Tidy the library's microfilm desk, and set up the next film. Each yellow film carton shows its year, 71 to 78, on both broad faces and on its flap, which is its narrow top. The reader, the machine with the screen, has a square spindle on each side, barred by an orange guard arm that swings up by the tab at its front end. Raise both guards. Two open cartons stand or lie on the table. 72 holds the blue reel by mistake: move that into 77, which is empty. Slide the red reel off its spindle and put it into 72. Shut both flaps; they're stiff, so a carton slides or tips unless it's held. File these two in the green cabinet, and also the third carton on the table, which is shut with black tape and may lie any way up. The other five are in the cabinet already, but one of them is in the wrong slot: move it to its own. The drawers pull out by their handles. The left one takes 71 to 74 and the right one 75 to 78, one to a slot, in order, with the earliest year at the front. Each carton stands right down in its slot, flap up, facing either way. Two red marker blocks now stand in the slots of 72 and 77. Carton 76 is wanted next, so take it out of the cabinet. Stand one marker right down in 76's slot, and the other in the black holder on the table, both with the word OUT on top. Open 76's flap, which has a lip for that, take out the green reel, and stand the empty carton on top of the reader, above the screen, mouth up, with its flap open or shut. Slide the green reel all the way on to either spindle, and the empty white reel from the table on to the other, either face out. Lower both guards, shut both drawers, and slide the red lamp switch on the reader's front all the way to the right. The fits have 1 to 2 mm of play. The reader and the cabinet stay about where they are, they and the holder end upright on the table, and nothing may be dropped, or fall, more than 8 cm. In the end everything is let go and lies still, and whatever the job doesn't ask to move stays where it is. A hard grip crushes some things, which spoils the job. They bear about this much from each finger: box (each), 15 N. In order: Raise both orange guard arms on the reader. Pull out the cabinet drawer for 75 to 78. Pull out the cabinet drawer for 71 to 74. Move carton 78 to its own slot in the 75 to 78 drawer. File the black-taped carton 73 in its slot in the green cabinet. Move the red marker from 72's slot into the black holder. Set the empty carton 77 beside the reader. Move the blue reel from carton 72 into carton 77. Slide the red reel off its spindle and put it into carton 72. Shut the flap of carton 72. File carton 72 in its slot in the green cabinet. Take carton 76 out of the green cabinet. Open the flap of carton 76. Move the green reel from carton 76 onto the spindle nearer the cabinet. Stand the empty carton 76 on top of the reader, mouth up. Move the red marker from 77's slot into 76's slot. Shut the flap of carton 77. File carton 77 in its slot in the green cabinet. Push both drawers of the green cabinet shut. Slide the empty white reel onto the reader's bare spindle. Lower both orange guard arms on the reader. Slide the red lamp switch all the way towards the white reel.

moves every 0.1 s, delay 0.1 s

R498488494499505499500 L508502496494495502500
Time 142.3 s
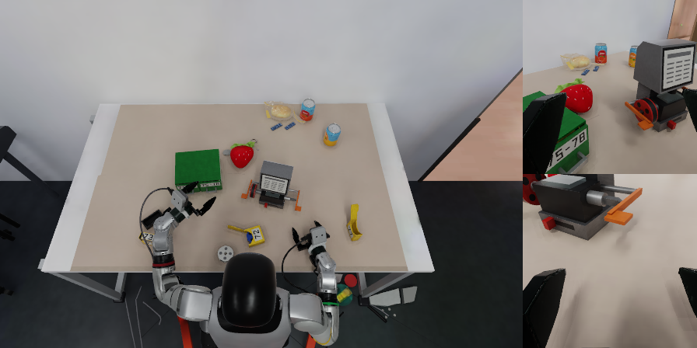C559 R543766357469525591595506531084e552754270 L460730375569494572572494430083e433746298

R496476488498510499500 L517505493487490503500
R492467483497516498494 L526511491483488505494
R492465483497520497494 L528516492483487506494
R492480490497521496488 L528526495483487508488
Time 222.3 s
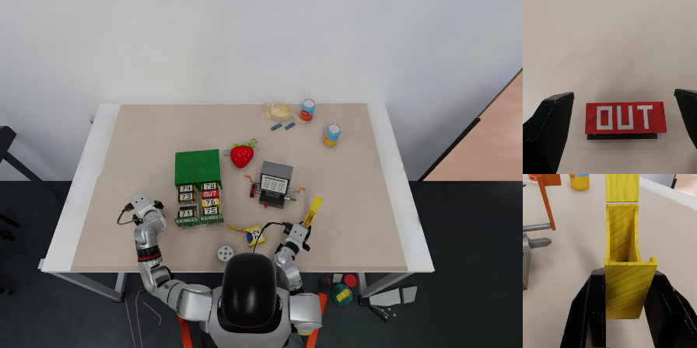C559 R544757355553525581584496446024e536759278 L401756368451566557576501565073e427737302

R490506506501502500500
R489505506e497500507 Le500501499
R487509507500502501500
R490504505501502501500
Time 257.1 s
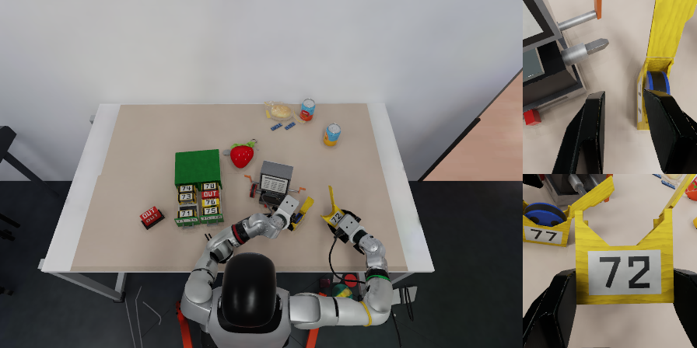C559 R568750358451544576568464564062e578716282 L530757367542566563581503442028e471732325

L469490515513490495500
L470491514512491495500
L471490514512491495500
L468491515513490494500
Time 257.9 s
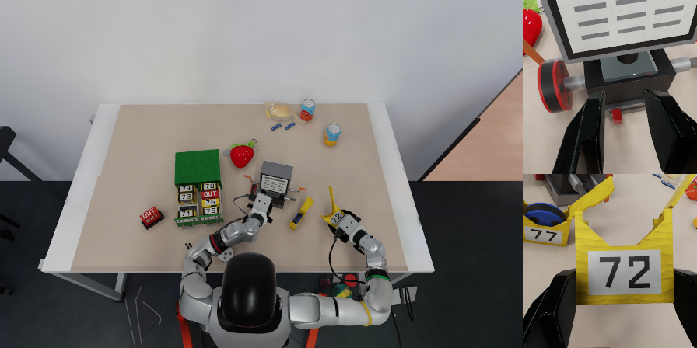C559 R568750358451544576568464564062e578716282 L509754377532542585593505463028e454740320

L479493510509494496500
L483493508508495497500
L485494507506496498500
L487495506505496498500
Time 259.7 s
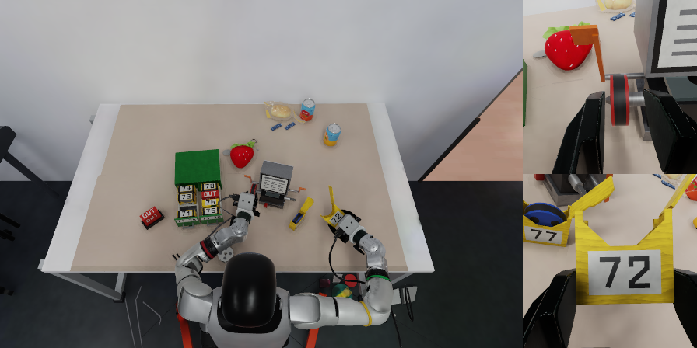C559 R568750358451544576568464564062e578716282 L497752383522526594597503477028e448743315

hold
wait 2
L501505504500501499500
L501509509
L501508508501500499500
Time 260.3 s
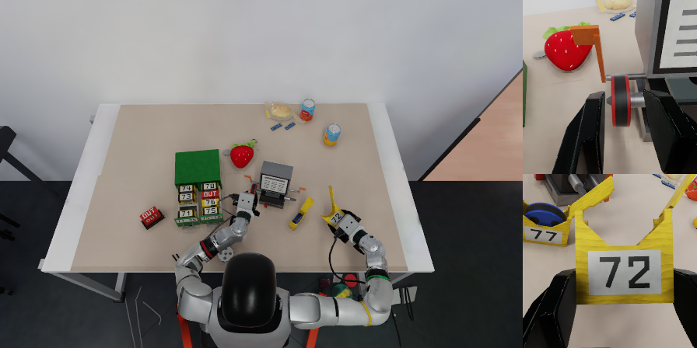C559 R568750358451544576568464564062e578716282 L496752384522525594597502476028e448743315

L503508507
L504506507
L503508508
L503503506
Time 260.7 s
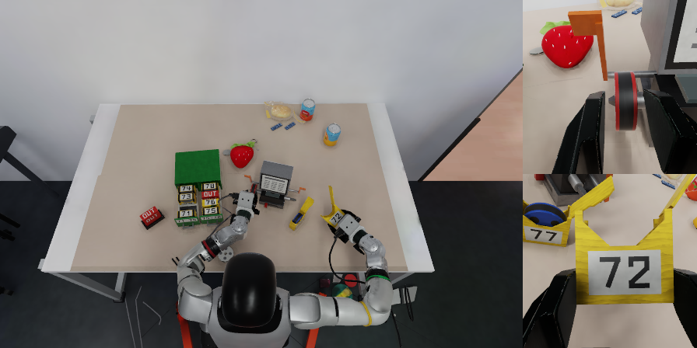C559 R568750358451544576568464564062e578716282 L496756387522525594597501477028e449744315

L504501505
L505502505
L505503507
L504503507
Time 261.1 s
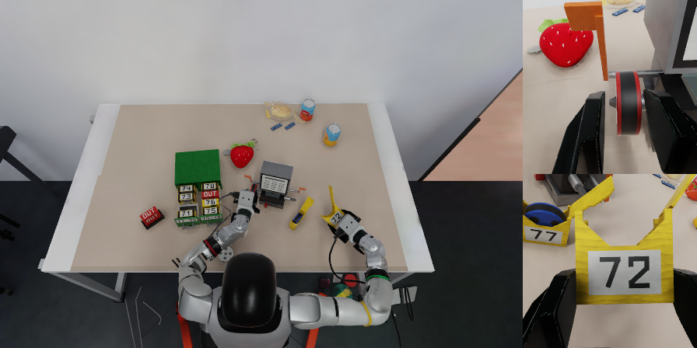C559 R568750358451544576568464564062e578716282 L497757388522525594597501477028e451744316

L504501505
L504500502
L504498500501502500495
L504497500501502500495
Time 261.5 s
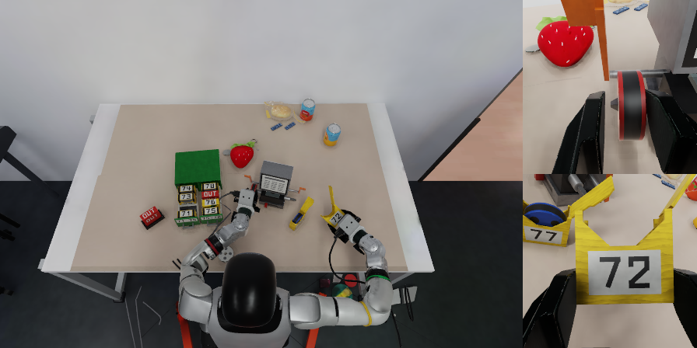C559 R568750358451544576568464564062e578716282 L497759390522525594597501477027e452744316

L504498500501501500494
L503498500501501500494
L503498500501501500494
L502498500500501500494
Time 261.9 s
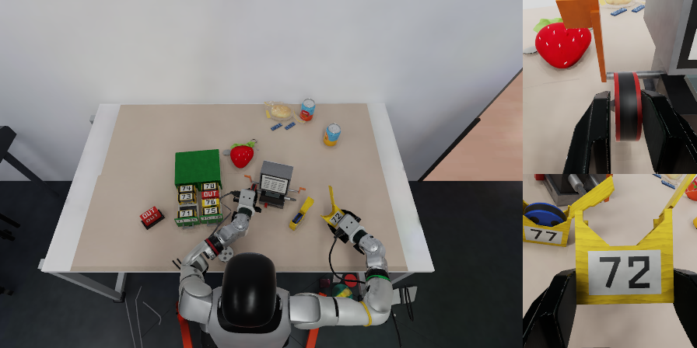C559 R568750358451544576568464564062e578716282 L497758390523525594597501476019e452744316

L501499500500500500494
L501499500500500500495
L500499500500500500495
L501499500500500500495
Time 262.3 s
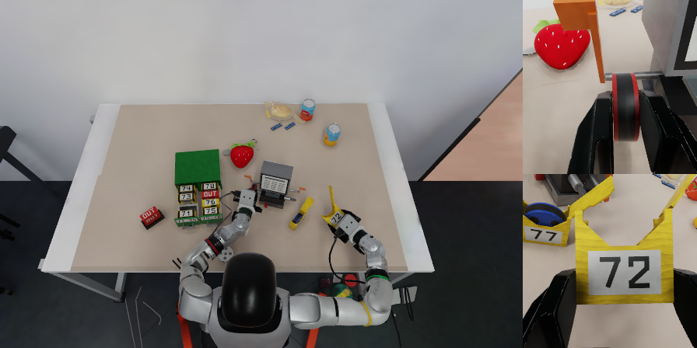C559 R568750358451544576568464564062e578716282 L498758390523525594597502476017e452744316

L501500500500500499507
hold
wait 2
R488498500503497500500 L494500501
R476497500506495501500 L489500502
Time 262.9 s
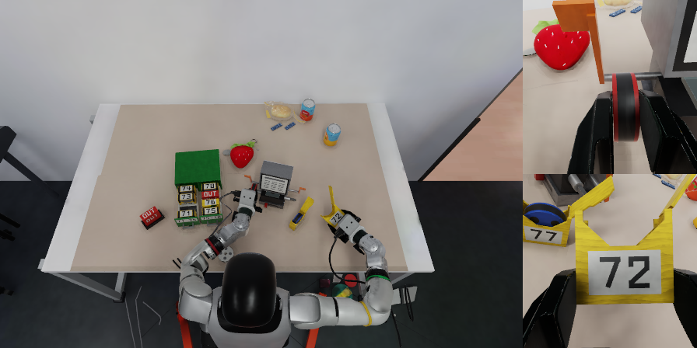C559 R568750358452544576568464564062e578716282 L498758390523524594597501476017e452744316

R463496500510493502500 L485500503
R457496500511492502500 L485500503
R458497499511492502500 L487500502
R457499499510492502500 L488499500
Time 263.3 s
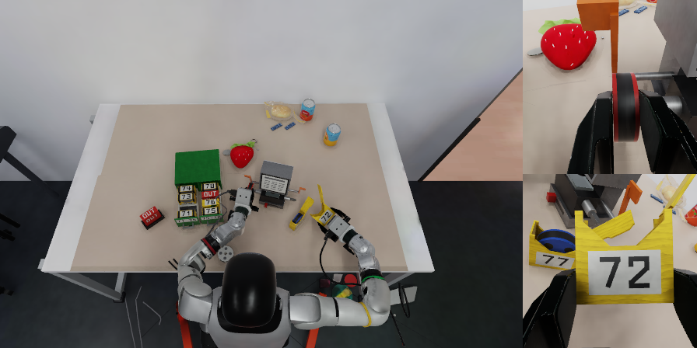C559 R557749359446535577564458564062e578718281 L494758391524524594597501475017e449743316

R455498500511491503500 L488499498
R454498500512491502500 L490500496
R455501499512491502500 L491499491
R454502498512491501500 L492498487
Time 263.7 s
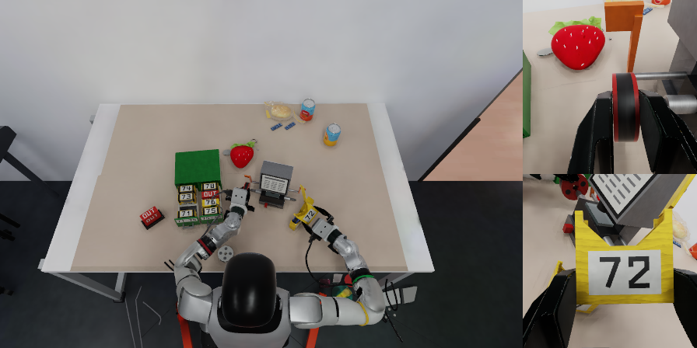C559 R543748360439523576560450563062e576724283 L491757390523524594597501476017e446743315

R455502498511491501500 L492497484
R454503498511491501500 L495494481499503499500
R454504498511491502500 L498491478499506497500
R458504497510492501500 L500490479498507496500
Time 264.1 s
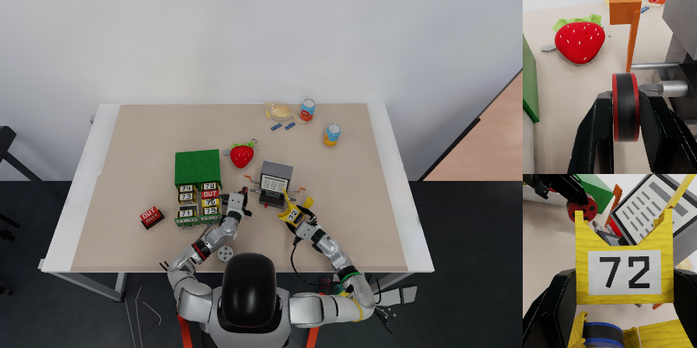C559 R528749361432512572555443561062e573732287 L489756385526524594596500473017e441743311

R464505497509493501500 L502488473498511494500
R465505497509493501500 L503485467497514493500
R472503498507494501500 L503487471498512493500
R483501497504495500500 L505485471498514492500
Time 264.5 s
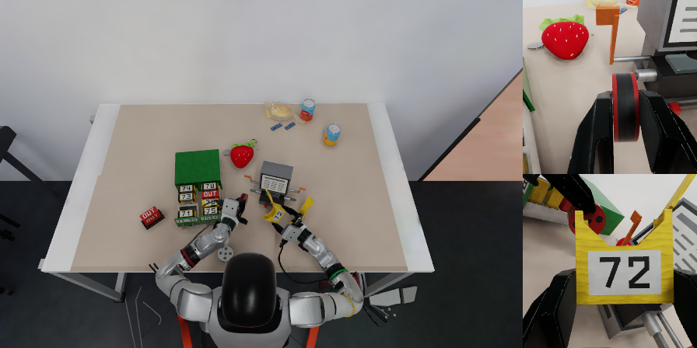C559 R516751362427504568552437558062e568739290 L488752375539525589592494462017e434741307

R491500497502497500500 L504485468497516491500
R493498497 L501489477498511493500
R493497497 L504488478498512492500
R492497497 L503490479498513492500
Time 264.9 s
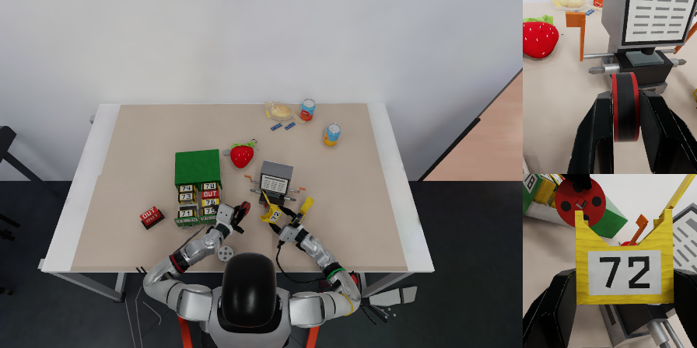C559 R515752362426503567550436558062e567740291 L490747366555523580584484447017e427737301

R492496497 L500493482498511494500
R494497498 L502493484498511493500
R496497498 L501494485498511493500e494497489
R498499499 L500495486498511493500
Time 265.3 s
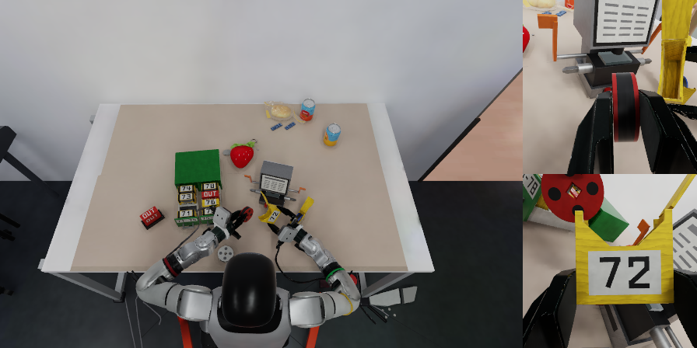C559 R513751361425502566550436558062e567740292 L491744359568520571573476436017e424735298

L499497492499507496500
L498499494498507496500
L498500494497507496500
L497501493497509495500
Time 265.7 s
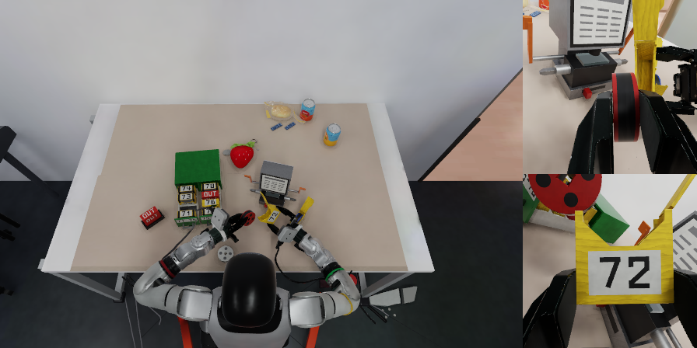C559 R513751361425502566549436558062e567740292 L492742355577516562563471428017e423734296

L498501493497508496500
L498502494497510494500
L500501493496514492500
L498502497497510494500
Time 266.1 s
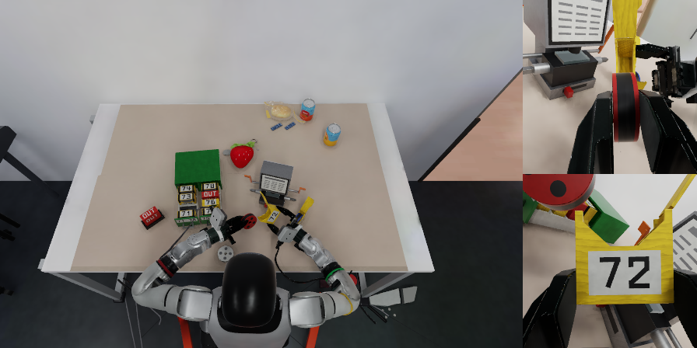C559 R513751361425502566550436558062e567740292 L493742353586511550551465421017e422733296

L497503499497504497500
L497504499
L498503500
L498503500
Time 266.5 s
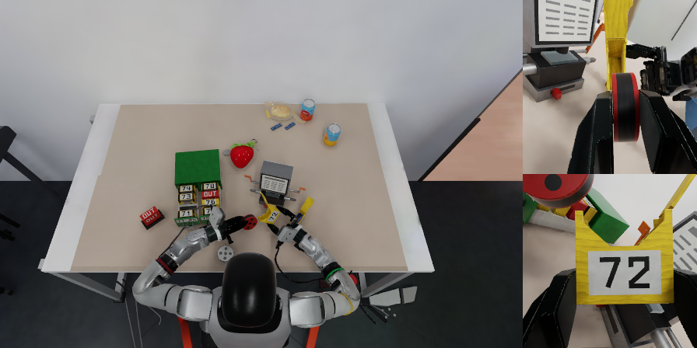C559 R513751361425502566550436558062e567740292 L493742352589509545544462419017e422734296

L497503500
L497503500
L498502500
hold
hold
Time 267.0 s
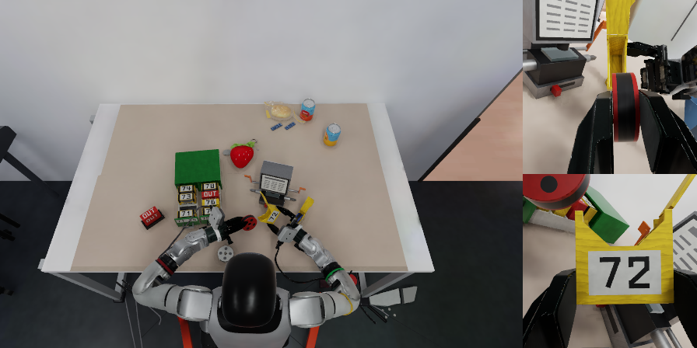C559 R513751361425502566550436558062e567740292 L492742352589509545545460420017e422734296

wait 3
L504494506
L509488511502499500500
L513484515
L515486515
L513491513500500500500
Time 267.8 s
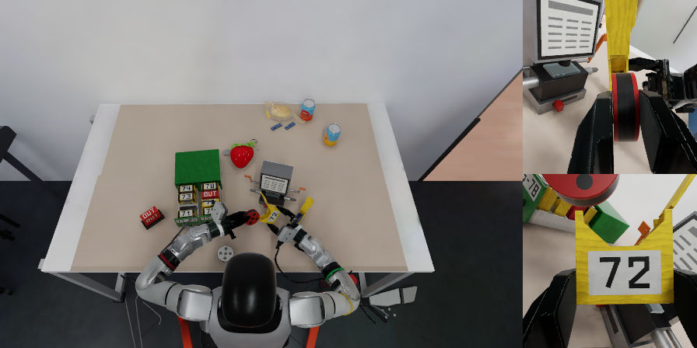C559 R513751361425502566550436558062e567740292 L495738356588508546545463419017e424734300

L511497509
L509501506
L509500505
L506500503
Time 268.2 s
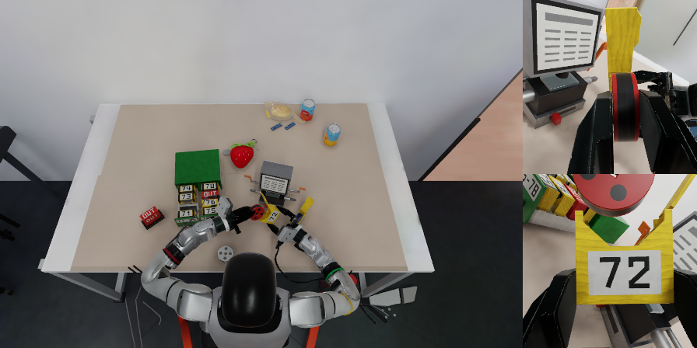C559 R513751361425502566550436558062e567740292 L499736359588508546545461420017e427734304

L506501503
L507503502
L508503503
L505502502
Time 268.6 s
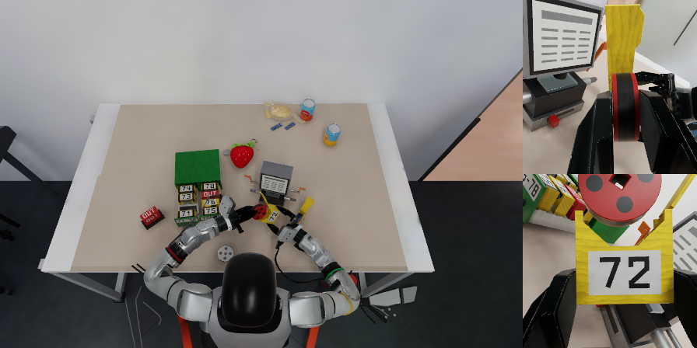C559 R513751361425502566550436558062e567740292 L501737359588508546545461420017e428735306

L503500501
L502499501
L502498500
L502498500
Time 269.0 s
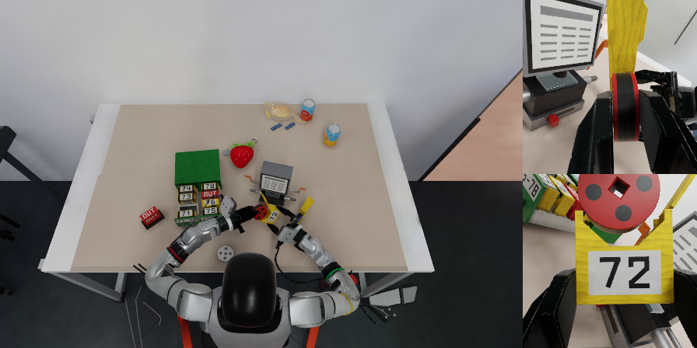C559 R513751361425502566550436558062e567740292 L502738360588509546545461420017e429736306

L503498500
L502498500
L502498500
hold
hold
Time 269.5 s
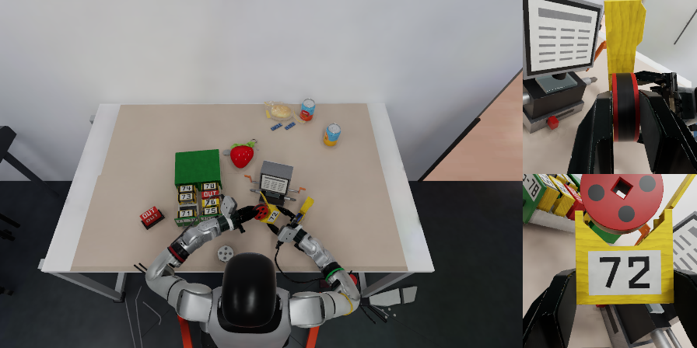C559 R513751361425502566550436558062e567740292 L502737360588508546545462419017e429736306

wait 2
L502502500
L503503501
L504504502
L503505503
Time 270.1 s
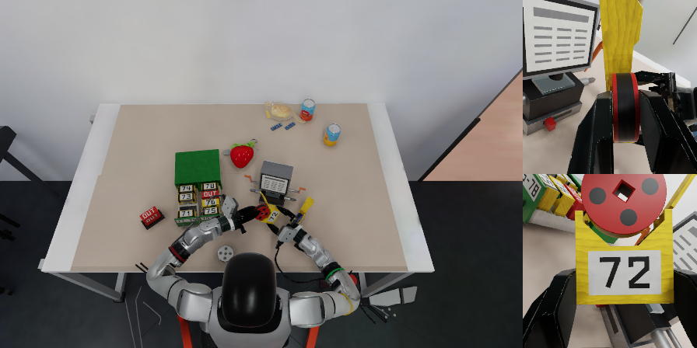C559 R513751361425502566550436558062e567740292 L503738359589508545545462419017e429736307

L504505502
L504505502
R499499499 L506506501
R498498498 L500500500
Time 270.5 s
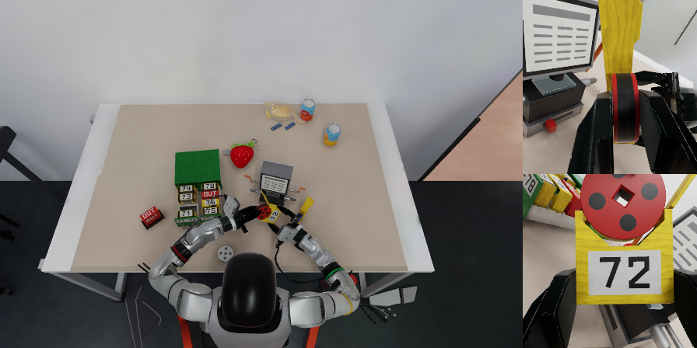C559 R514752362426503567550436558062e567740292 L504739360588507546545463419017e431737307

R497497497 L500500500500500500500
R497497497
R498498498
R498498498
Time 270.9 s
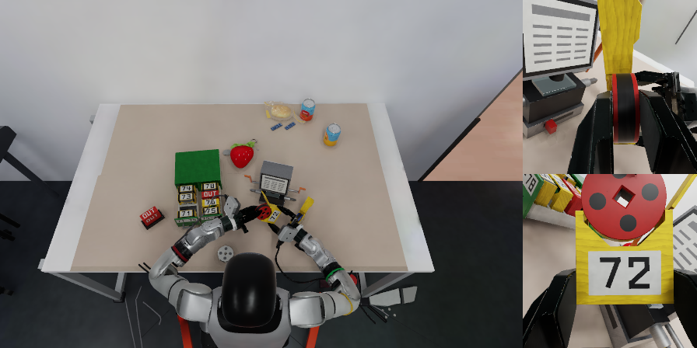C559 R514752362426503567550436558062e567740292 L504739360588507546545463419017e431737307

R498498499 L498499499
R498498499 L496498499
R498498499 L494497498498500499500
L492497499
R502503503 L494498499
R504504503 L496499500
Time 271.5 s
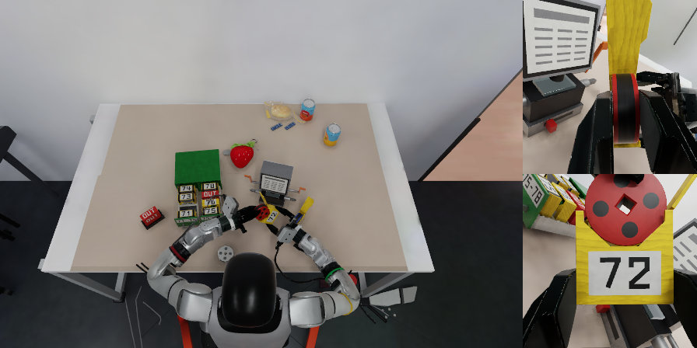C559 R512750361423500564549435559062e567740292 L503738360589507546545463419017e430736307

R504504503 L497501500
R504503503 L498501500
R503503502 L498501500
R502502501 L498501500
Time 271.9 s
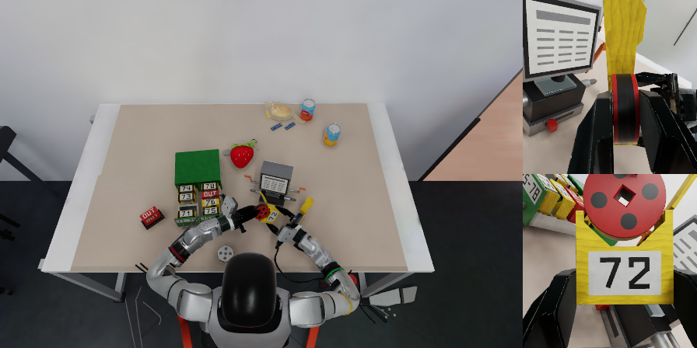C559 R512751361424501565549436558062e567740292 L503737360589507546545463419017e429736306

hold
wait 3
L502501501
L504502501500500501500
L505504502
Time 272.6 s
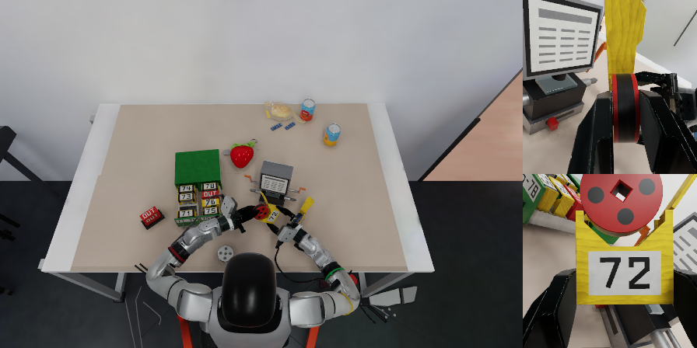C559 R513751361425502566550436558062e567740292 L502738360588507546545462419017e429736306

L505505502
L505505502
L506505502
L507505502
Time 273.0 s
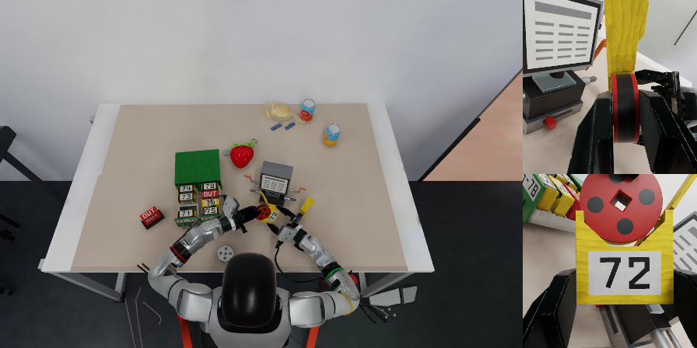C559 R513751361425502566550436558062e567740292 L504739360588508546545461420017e430737307

L507505502
L506504502
L506505502
L507505502
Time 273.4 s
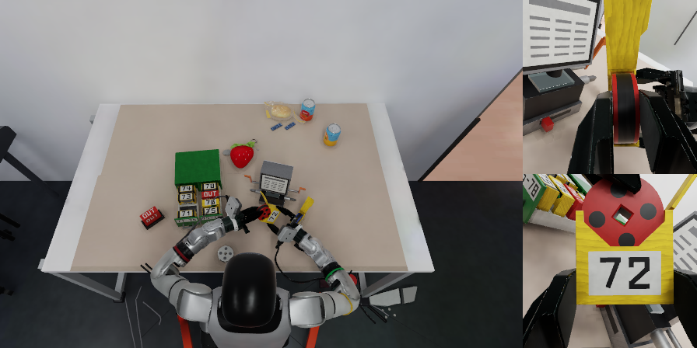C559 R513751361425502566549436558062e567740292 L506740360588508546545461420017e432738307

L506504501
L507505501
L507505502
L507505502
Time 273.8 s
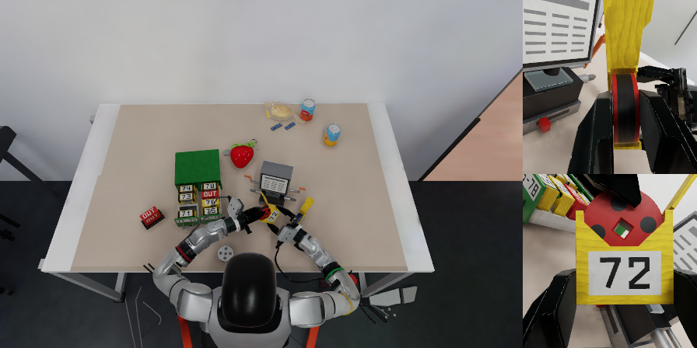C559 R513751361425502566549436558062e567740292 L507742361588508546545461420017e433739308

L506504502
L507505501
L507504501
L505503501
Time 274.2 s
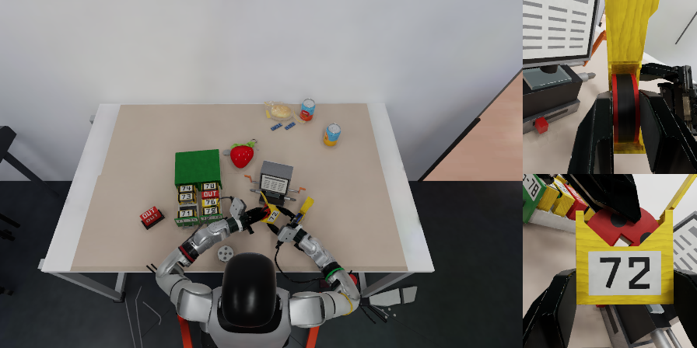C559 R513751361425502566549436558062e567740292 L509744361588508546545461420017e435741308

L503501501
L502500500
L502500500
L502500500
hold
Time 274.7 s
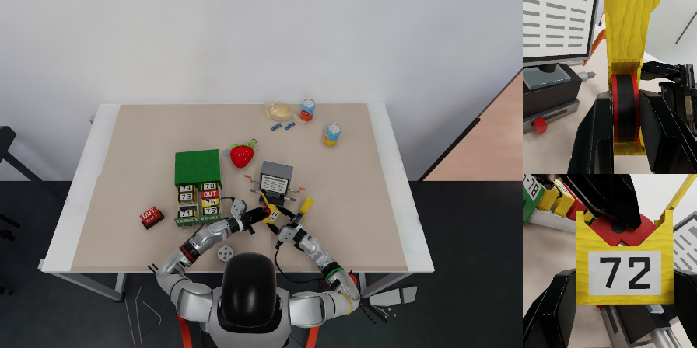C559 R513751361425502566550436558062e567740292 L510744361588508546545461420017e435741309

hold
hold
hold
L501499500500500500514
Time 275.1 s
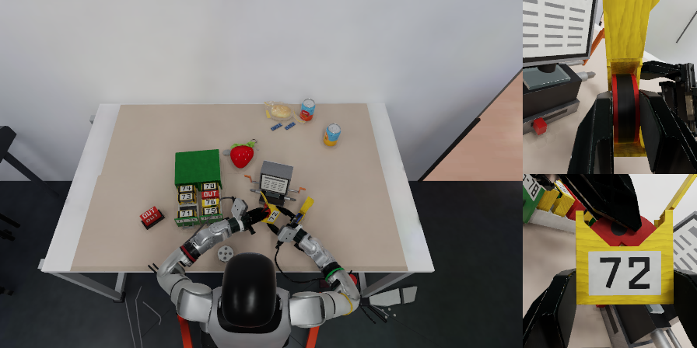C559 R513751361425502566550436558062e567740292 L510744361588508546546462419017e435741309

L500500500500500500511
L500500500500500500506
hold
hold
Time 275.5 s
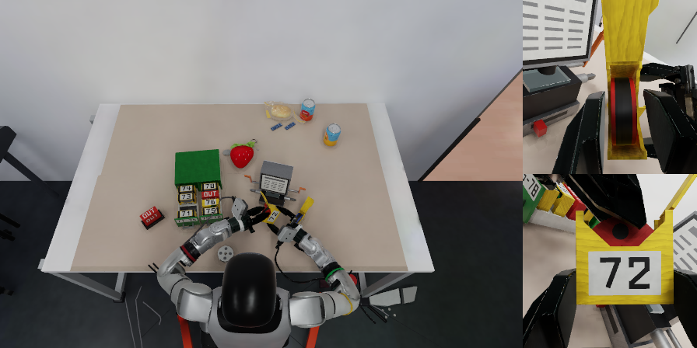C559 R513751361425502566550436558062e567740292 L510744361588508546546462419028e435741309

hold
L494497498
L488493496
L483489494
L483487493
R505496492496493499500 L489491495
